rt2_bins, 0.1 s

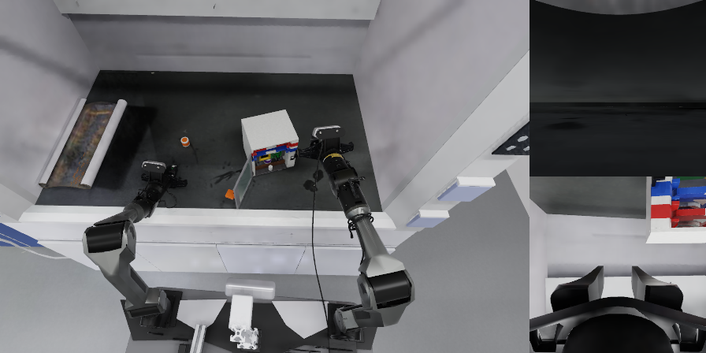R 481 -178 234, 91 19 -38, -20 98 -1, 31. L 469 335 15, 90 -10 -42, 11 99 0, 18. Camera -86 -37 940, 51 2 -86, 6 -100 1

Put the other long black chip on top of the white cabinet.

0 128 128 128 128 128 128 160 128 128 131 128 128 128 255
